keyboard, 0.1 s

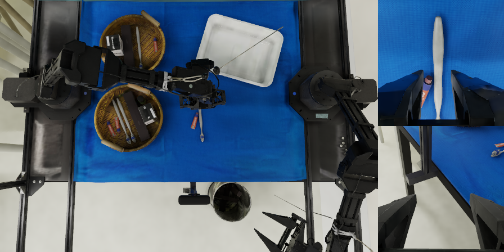R 229 819 -199, -84 26 48, 49 -3 87, 51. L 45 923 190, -1 100 1, 100 1 9, 25. Camera 958, 1 99 12, 100 -1 0

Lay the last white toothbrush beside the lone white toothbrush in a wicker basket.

R> d5 r8 w8 k1 l2 z19
